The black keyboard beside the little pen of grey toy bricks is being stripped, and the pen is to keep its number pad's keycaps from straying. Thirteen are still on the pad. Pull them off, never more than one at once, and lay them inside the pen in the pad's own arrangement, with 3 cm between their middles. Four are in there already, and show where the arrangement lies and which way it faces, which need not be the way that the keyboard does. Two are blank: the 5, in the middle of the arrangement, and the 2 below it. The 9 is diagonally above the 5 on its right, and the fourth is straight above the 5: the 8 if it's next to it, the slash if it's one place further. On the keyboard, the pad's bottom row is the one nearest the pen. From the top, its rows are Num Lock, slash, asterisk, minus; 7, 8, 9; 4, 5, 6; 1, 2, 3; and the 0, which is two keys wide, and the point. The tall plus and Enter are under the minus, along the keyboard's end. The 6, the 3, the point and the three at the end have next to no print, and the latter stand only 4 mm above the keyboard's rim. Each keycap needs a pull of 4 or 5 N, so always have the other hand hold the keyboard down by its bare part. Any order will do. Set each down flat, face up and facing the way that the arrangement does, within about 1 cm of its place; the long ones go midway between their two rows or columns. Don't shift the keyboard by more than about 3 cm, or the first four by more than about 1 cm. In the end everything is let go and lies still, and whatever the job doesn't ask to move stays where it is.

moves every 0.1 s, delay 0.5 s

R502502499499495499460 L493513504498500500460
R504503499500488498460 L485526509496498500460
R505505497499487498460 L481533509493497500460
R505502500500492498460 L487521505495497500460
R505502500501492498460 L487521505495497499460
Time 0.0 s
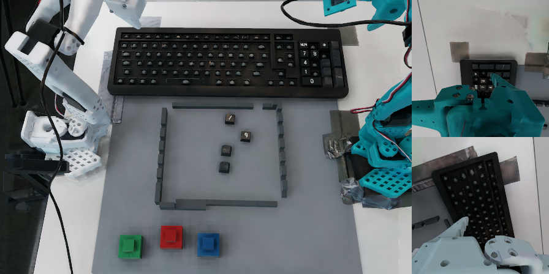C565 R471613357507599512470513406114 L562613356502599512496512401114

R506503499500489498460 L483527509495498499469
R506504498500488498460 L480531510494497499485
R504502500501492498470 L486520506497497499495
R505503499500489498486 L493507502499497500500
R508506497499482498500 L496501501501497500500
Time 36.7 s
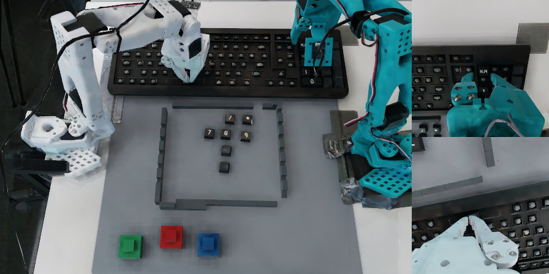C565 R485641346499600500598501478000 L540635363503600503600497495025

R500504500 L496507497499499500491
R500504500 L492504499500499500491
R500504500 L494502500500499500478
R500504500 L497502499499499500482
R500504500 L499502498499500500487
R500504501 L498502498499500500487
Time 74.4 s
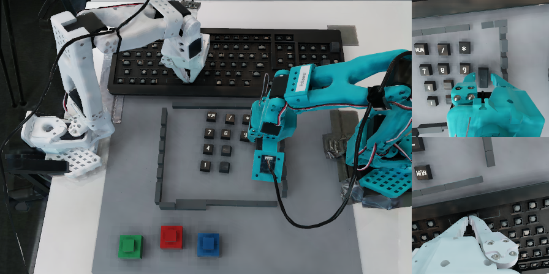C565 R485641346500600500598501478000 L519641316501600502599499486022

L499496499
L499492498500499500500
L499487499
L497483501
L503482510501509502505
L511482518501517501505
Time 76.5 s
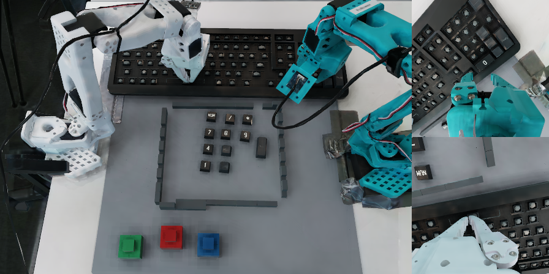C565 R485641346500600500598501478000 L541632344502600502570500429026

L513504515499521500500
L507503508499512500500
L507503507499511500500
L508503509499513500500
L508503509500513500500
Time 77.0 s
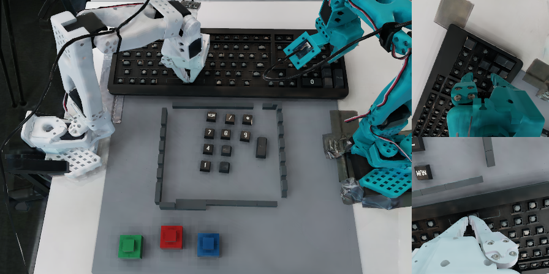C565 R485641346500600500598501478000 L549632355503600501540500408026

L505502505500508500500
L505502504499506500500
L506502505499508500500
L506502506500510500500
L506502506500510500500
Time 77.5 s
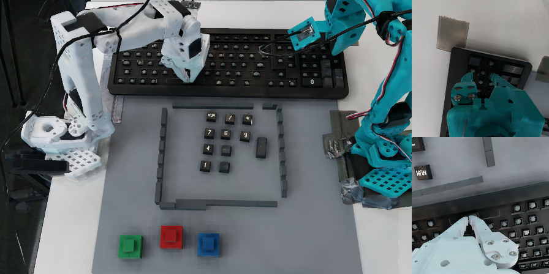C565 R485641346500600500598501478000 L553633360503600500517500401026

L506502506499509500500
L505502504499505500500
L502501502
hold
hold
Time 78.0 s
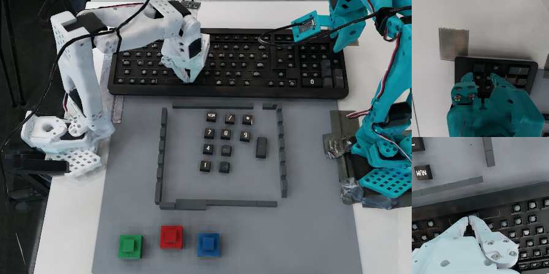C565 R485641346500600500598501478000 L555634362503600501504500400026

hold
hold
hold
hold
hold
hold
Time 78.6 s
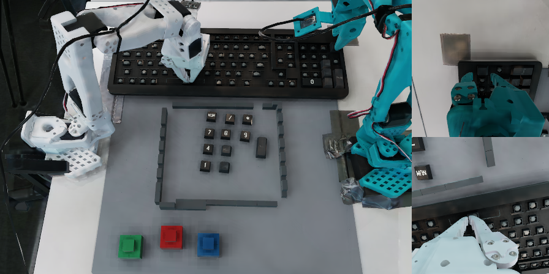C565 R485641346500600500598501478000 L556634363503600500498500400026

R500503500 L502504499500501500500
R500507500 L503508498499502500500
R500506500 L501510498
R500505500 L498509498499499500500
R500505500 L498506500500499500491
R500505500 L499504502499500500491
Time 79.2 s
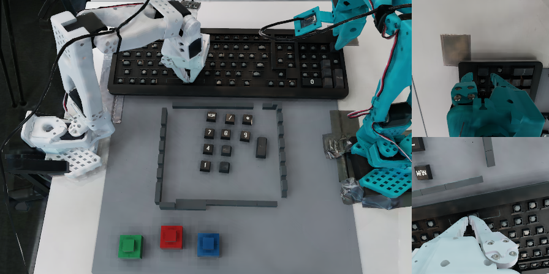C565 R485641346500600500598501478000 L556635363503600500498500400026

R500505500 L499502502499499500477
R500505500 L499501501500499500481
R500505500 L499500500500499500484
R500505500 L499501500500499500484
R500505500 L499501500500499500484
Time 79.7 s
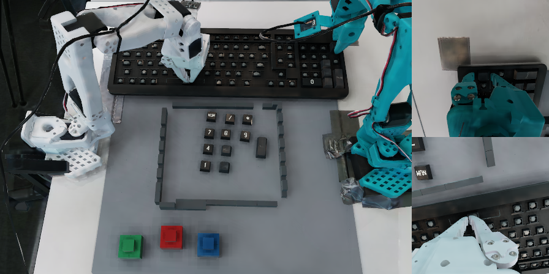C565 R485641346500600500598501478000 L557638364503600499496499400021

R500505500
R500505501
R500505500 L499495501
R500505500 L500490501501500500490
R500505500 L500490502
R500504500 L500490501
R500503500 L500487501
R500502500 L500487501
R500501500 L500491501
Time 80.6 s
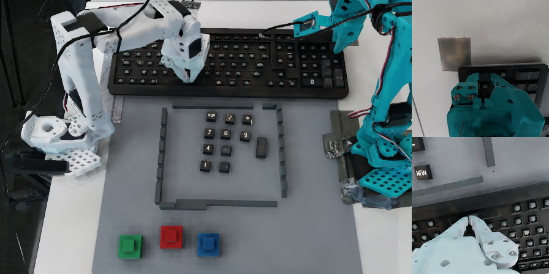C565 R485641346500600500598501478000 L557638364503600498495498400017

R500501500 L500490502
R500501500 L500492501
L500495502
L500496501
L500497501
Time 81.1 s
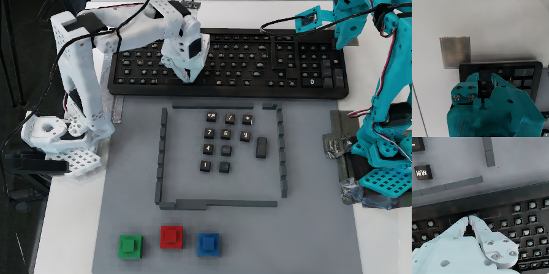C565 R485641346500600500598501478000 L557635364503600497495498400017

L501498501
L501498501
L500497501
L501498501
hold
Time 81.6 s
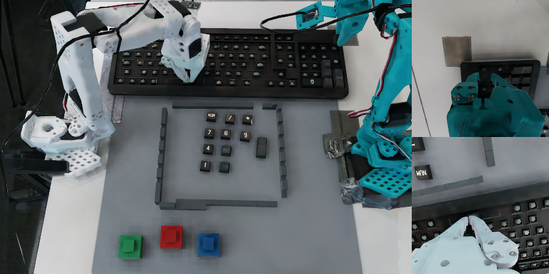C565 R485641346500600500598501478000 L557633364503600498495498400017

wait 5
L490500488500501500490
L480499477
L483501483
L482501484500499500490
L477501476
L477501476500499500490
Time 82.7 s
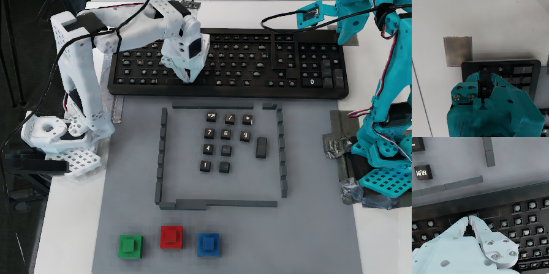C565 R485641346500600500598501478000 L557632364503600499494499400017

L478502477
L476502473500499500490
L479502476
L478501477500499500490
L476501473
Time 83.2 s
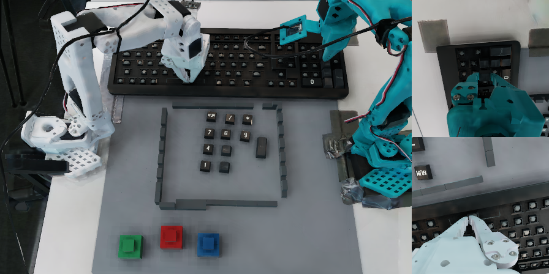C565 R485641346500600500598501478000 L548631354503600499491500400017

L479501475500499500490
L479504476
L477507474500499500490
L480508475500499500490
L486511480
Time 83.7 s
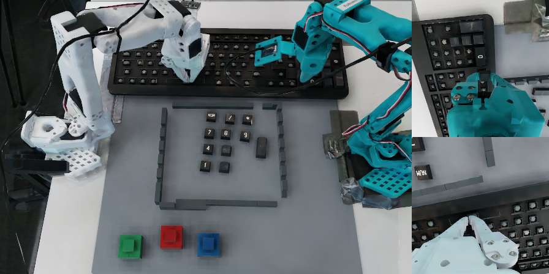C565 R485641346500600500598501478000 L537631343502600500488500401017

L490515483
L493515486498499497490
L495513488
L497508492
L500508495
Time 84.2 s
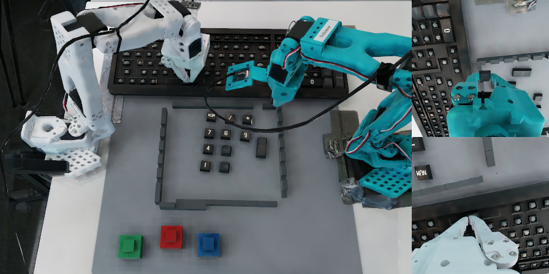C565 R485641346500600500598501478000 L526632332499600503485502401017

L501510496
L502511495
L502511495
L503511495
L502508496
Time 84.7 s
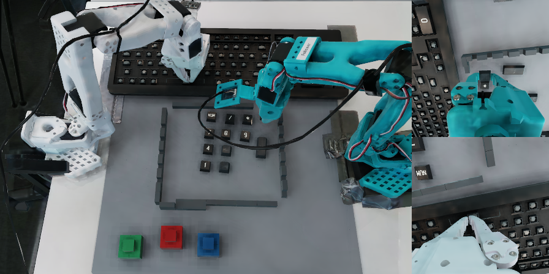C565 R485641346500600500598501478000 L522637328500600502485502401017

L502504495499499498514
L501501494500499499507
L501501494
L502502496
L501502497
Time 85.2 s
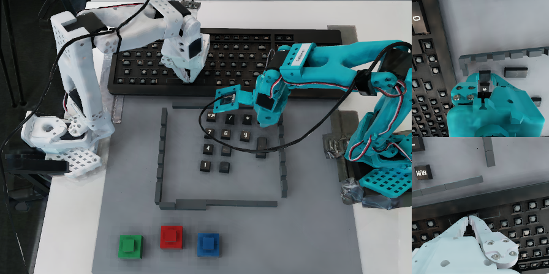C565 R485641346500600500598501478000 L522641328500600502485502401017

L501502497
L501501497
L501502497
L500501498
hold
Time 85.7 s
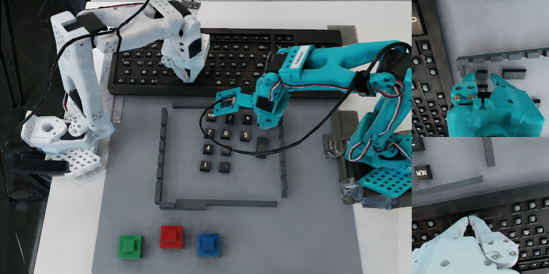C565 R485641346500600500598501478000 L522641327501600501485501401024

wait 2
L500496500
L499492500
L499486502
L499483503501501502500
L508481508501499502520
L518480513500497501520
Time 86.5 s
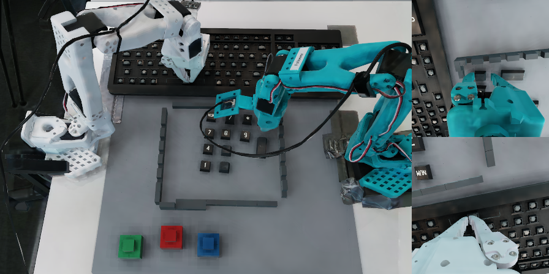C565 R485641346500600500598501478000 L522641326501600501486501401023

L525487517500499500514
L531495518500500500500
L533498517500500499500
L533499517499500499500
L533501518
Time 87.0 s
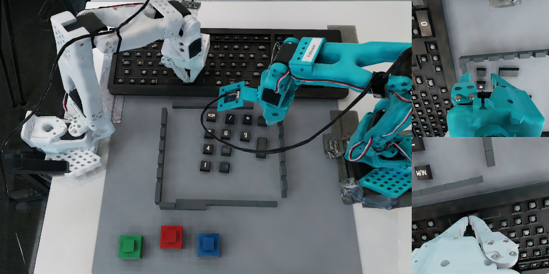C565 R485641346500600500598501478000 L524634327501600501489501401035

L531501516499500500500
L519500510
L515503508
L517506508
L517506507499501500500
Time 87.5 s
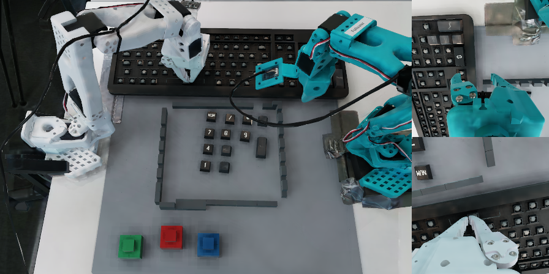C565 R485641346500600500598501478000 L539632336502600501493501400043

L514505506
L511505505
L509504504499500500500
L509503503
L509503503
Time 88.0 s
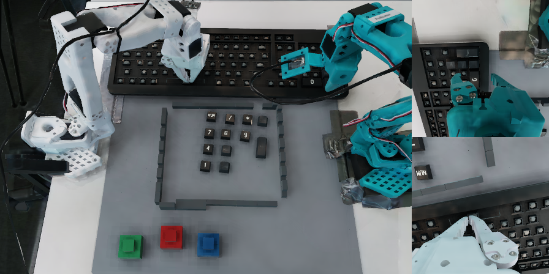C565 R485641346500600500598501478000 L549633341502600501495501400043

L508504503
L508504503
L506502501
L504501500
L502500501
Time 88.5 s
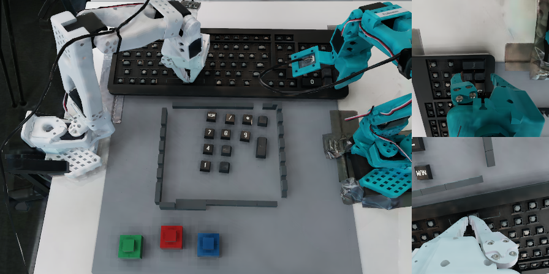C565 R485641346500600500598501478000 L554635343502600501496501400043

L502500500
L502500501
L502500501
L502501500
hold
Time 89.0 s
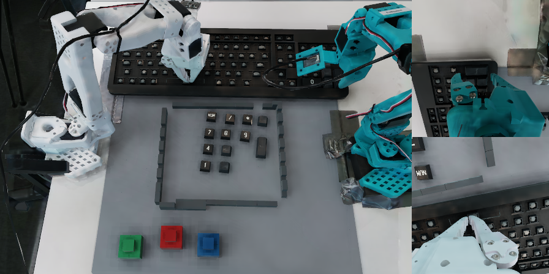C565 R485641346500600500598501478000 L555636344502600500495500400043

hold
hold
hold
R500503500 L500504500
R500507500 L500508499
R500506500 L501509497
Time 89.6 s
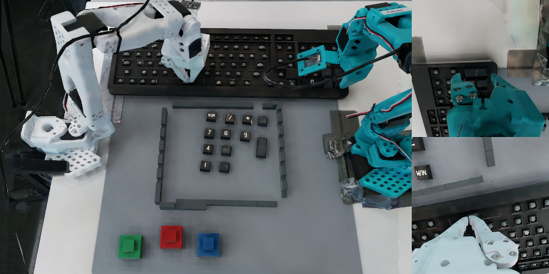C565 R485641346500600500598501478000 L556636344502600500495500400043

R500505500 L500508497498500500500
R500505500 L500505502499500500493
R500505500 L501503506500501500493
R500505500 L501503504499501500460
R500505500 L501502503500500500462
R500505500 L501502501500500500467
R500505500 L501502501500501500467
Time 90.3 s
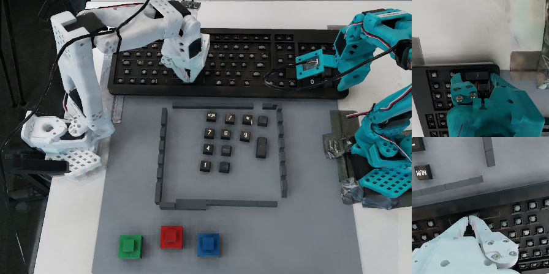C565 R485641346500600500598501478000 L556639344502600501495501400043

R500505500 L501502501500501500467
R499505500 L501502501
R500505500 L501502501
R500505500 L500497500
R500505500 L499493500500500500490
R500505500 L499493500
R500504500 L500491500
R500503500 L500489500
R500502500 L500488501
R500501500 L500491501
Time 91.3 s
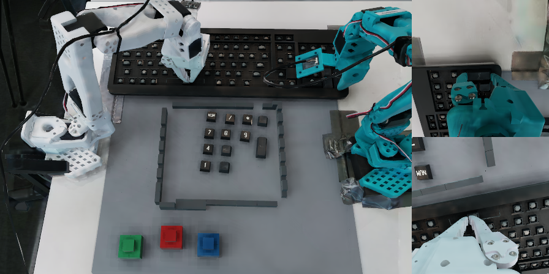C565 R485641346500600500598501478000 L556639345502600499495500400034

R500501500 L499490502
R500501500 L499492501
L500495501
L500496501
L499497501
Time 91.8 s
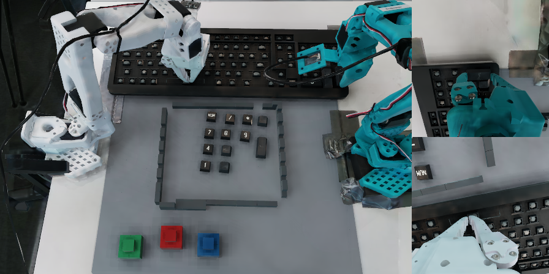C565 R485641346500600500598500478000 L556636345503600498494498400034

L499497500
L500497500
L499497500
hold
hold
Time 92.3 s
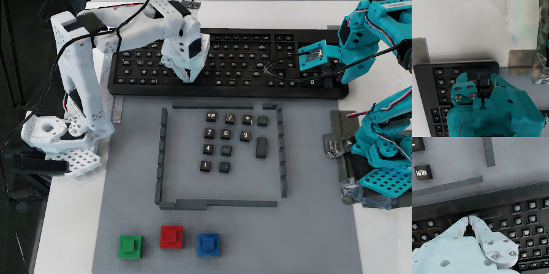C565 R485641346500600500598501478000 L556634345503600499494499400034

hold
hold
hold
L491498489
L482495477500501500490
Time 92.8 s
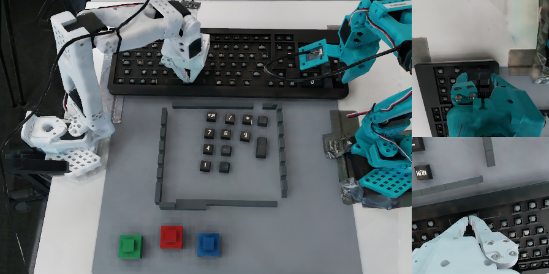C565 R485641346500600500598501478000 L556634345502600499494499400034

L486498481
L486500482
L481501474500501500490
L478501469
L486501479
L486501480499499500490
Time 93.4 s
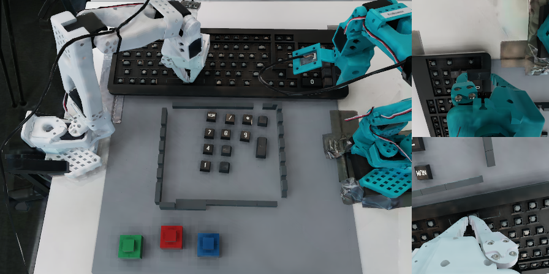C565 R485641346500600500598501478000 L552632341502600501493501400034

L482501474
L479502469499498500490
L487502479
L487502480
L482502474499501499490
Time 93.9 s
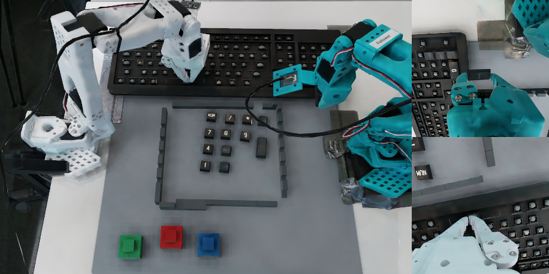C565 R485641346500600500598501478000 L543631330501600502491502400034

L479502470
L486501481
L487503481500499500490
L481505475
L479506472
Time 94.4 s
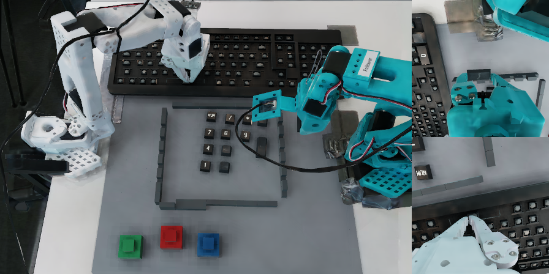C565 R485641346500600500598501478000 L534631318500600501488501401034

L487505480500499499490
L491510485
L491514487500501500490
L494514489
L495511491
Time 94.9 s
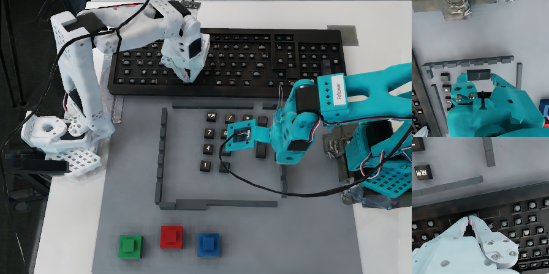C565 R485641346500600500598501478000 L525632306499600501487500401034

L497507494
L500507497
L501508498
L503509498
L504510498
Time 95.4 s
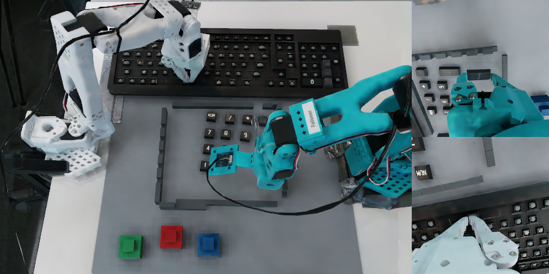C565 R485641346500600500598501478000 L519637300499600500486500401034

L504510499501499497490
L504508499501499497490
L502504498500500498514
L501501497500500499507
L502501497500499499505
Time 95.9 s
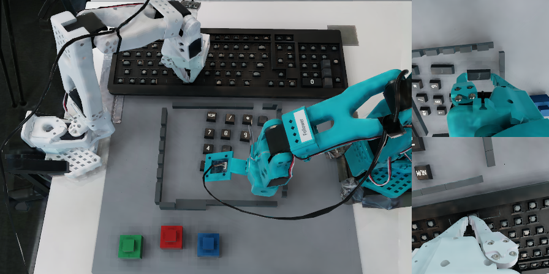C565 R485641346500600500598501478000 L517639298497600500486499401034

L502501498
L501501499
L501502499
L501502499
L501501499
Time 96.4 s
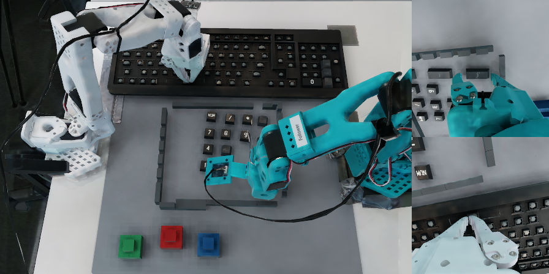C565 R485641346500600500598501478000 L518641298499600500487500401042

L502501499
hold
hold
hold
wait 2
L499496501
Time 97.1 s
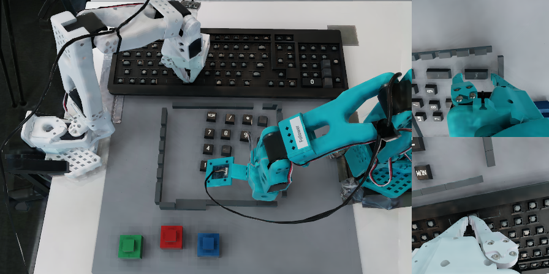C565 R485641346500600500598500478000 L518641297499600500487500401041

L499492502500501501500
L498486501
L497482501
L501480510500500502486
L507480520500499502486
L512487529500499501490
L516494533
L514497526500501500500
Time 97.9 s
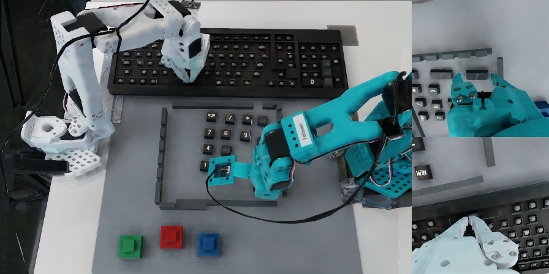C565 R485641346500600500598500478000 L519639297501600501487501401041

L514498526
L516499531500499500500
L514500526
L514500525500501499500
L517500530
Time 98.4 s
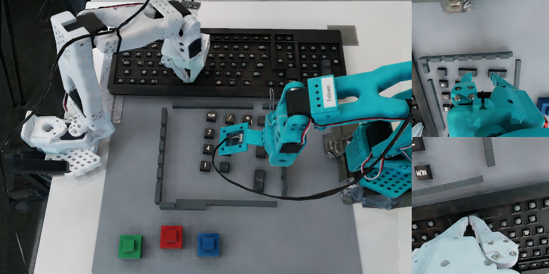C565 R485641346500600500598500478000 L524632308499600501490501400027

L515499526
L515500525500501500500
L517501529
L515501526
L511503522500501500500
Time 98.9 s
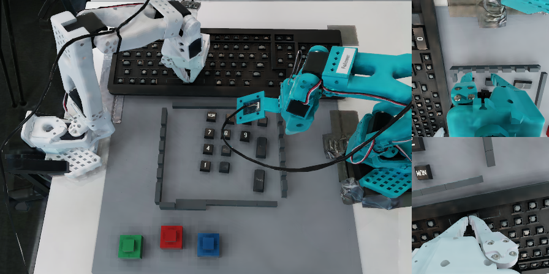C565 R485641346500600500598500478000 L531632322500600501494501400027

L510505518
L508505516
L507504514
L506503512
L505502509
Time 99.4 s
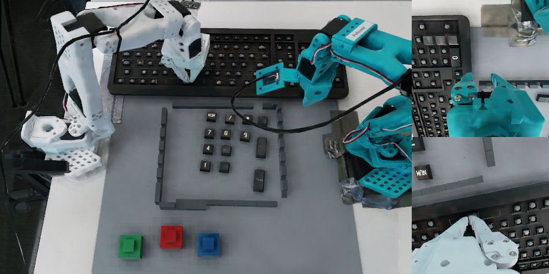C565 R485641346500600500598500478000 L538632334502600500495500400027

L505501509
L504501509501500500500
L504502509
L504502508
L504501506
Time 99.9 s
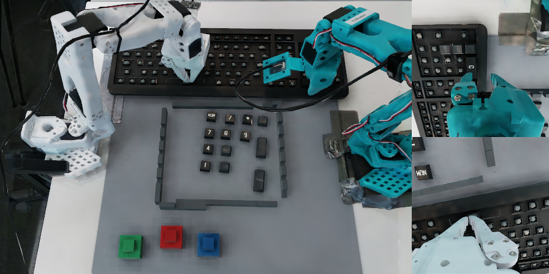C565 R485641346500600500598500478000 L542635340502600500495500400027

L503500504
L501499503
L501499502
L501499503
L501499502
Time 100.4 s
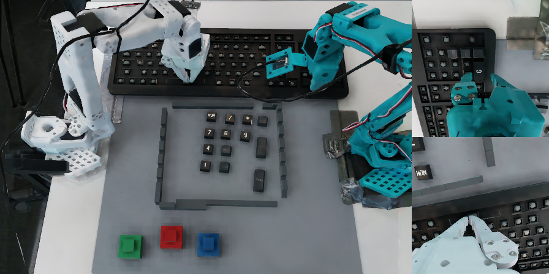C565 R485641346500600500598500478000 L543636343503600500496500400027

L501499502
hold
hold
hold
hold
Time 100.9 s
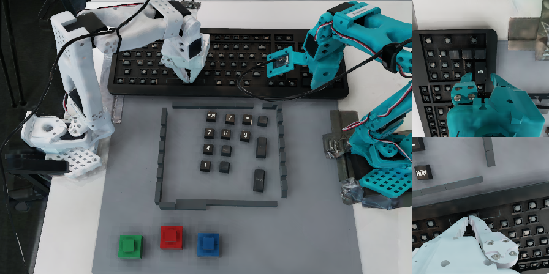C565 R485641346500600500598500478000 L543636343502600500496500400027

R500504500 L502504500
R500506500 L502509499499501499500
R500506500 L501509498
R500505500 L500509496498499499500
R500505500 L500506501499499500490
R500505500 L501504504500501500490
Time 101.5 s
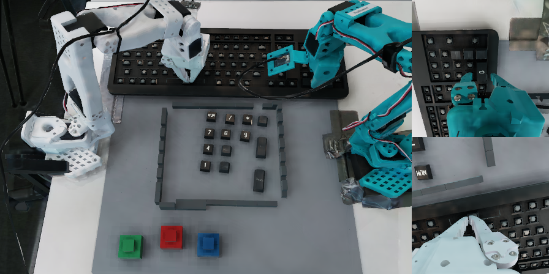C565 R485641346500600500598500478000 L544636344502600501495501400027

R500505500 L501503502500501500477
R500505500 L500501502500500500482
R500505500 L501502500499500500485
R500505500 L501502500500501500485
R500505500 L500501500500501500485
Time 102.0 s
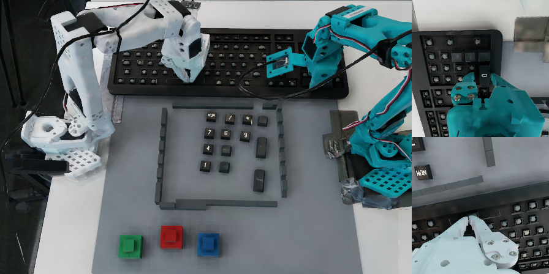C565 R485641346500600500598500478000 L544639345502600501495501400021

R500505500
R500505500
R500505500 L500496500500500500490
R500505500 L499492499
R500505500 L499491500
R500504500 L499490500
R500503500 L499489500
R500502500 L500489500
R500501500 L500489501
R500501500 L499489501
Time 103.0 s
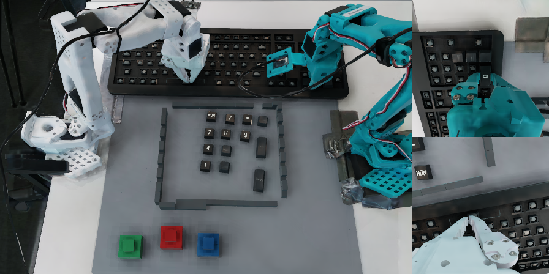C565 R485641346500600500598500478000 L544639345502600500495500400016

R500500500 L499491500
L499494500
L499496500
L499497500
L499496500
